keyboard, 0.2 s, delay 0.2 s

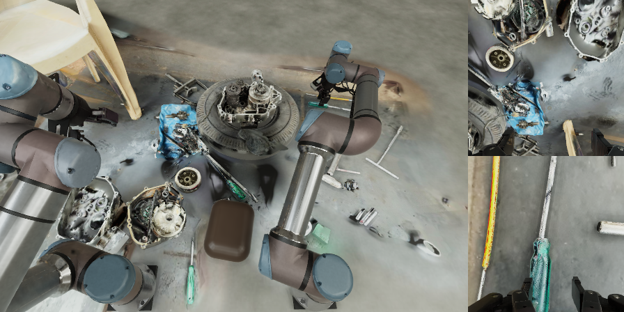R 474 921 978, -1 100 0, -7 -1 -100, 48. L -372 552 482, 1 89 46, -100 1 0, 88. Camera 980, 2 83 56, 100 -2 0

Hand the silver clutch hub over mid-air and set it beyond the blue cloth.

R> a14 r15 s19 q3 j1 x4
